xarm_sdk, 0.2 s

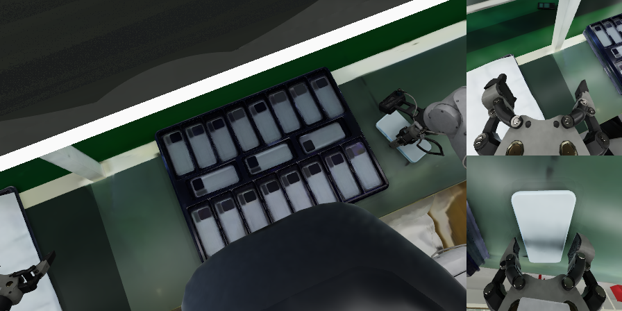R 287 -572 9, 8 2 -100, 29 -96 1, 101. L 355 447 209, 75 -32 -59, -37 -93 3, 121. Camera 191 18 1015, 23 -9 -97, -39 -92 0
right.set_servo_cartesian([287.5, -572.0, 8.9, 179.6, -4.8, 16.9])
right.set_gripper_position(714)
left.set_servo_cartesian([355.3, 447.0, 209.1, 177.3, -54.0, -19.6])
left.set_gripper_position(850)

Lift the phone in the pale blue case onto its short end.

right.set_servo_cartesian([287.5, -571.2, 7.9, 179.8, -5.0, 16.8])
right.set_gripper_position(679)
